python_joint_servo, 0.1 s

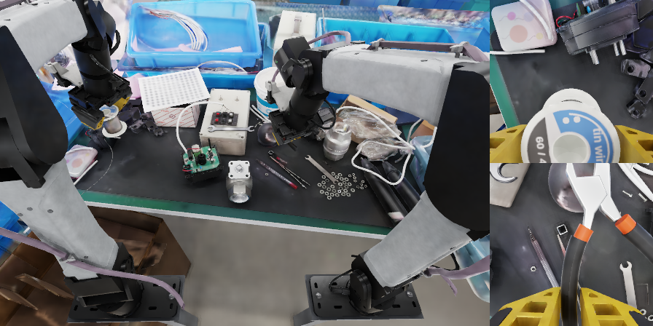R joints 21 94 70 -50 0 -2, 329 -102 112, 26 10 -96, 39 -92 1, 12. L joints 6 106 94 -72 -16 -57, 364 322 157, 8 30 -95, 91 -41 -6, 58. Camera -76 0 566, 59 0 -81, -1 -100 0
right.servo_j([0.362, 1.644, 1.216, -0.868, 0.004, -0.036])
right.gripper.move(0.012)
left.servo_j([0.113, 1.848, 1.645, -1.250, -0.285, -0.998])
left.gripper.move(0.058)

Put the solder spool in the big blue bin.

right.servo_j([0.386, 1.652, 1.313, -0.916, -0.039, -0.142])
right.gripper.move(0.000)
left.servo_j([0.184, 1.866, 1.734, -1.215, -0.263, -0.800])
left.gripper.move(0.016)
